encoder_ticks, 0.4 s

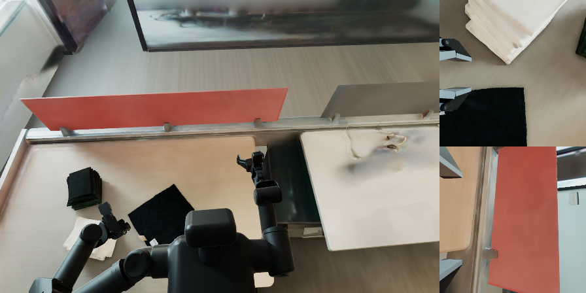R joints -3 -8 0 -117 -9 41 4, 565 -214 229, 95 15 -28, 15 -99 -2, 107. L joints 72 60 50 -125 127 40 57, 200 454 122, 12 9 -99, 52 -85 -1, 41. Camera -108 -27 1402, 52 -2 -85, -5 -100 0
2014,1961,2053,720,1947,2517,2097,107,2871,2727,2619,625,3488,2501,2700,41

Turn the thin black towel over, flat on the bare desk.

2014,1961,2053,720,1947,2517,2097,107,2764,2797,2309,602,3421,2246,2708,42
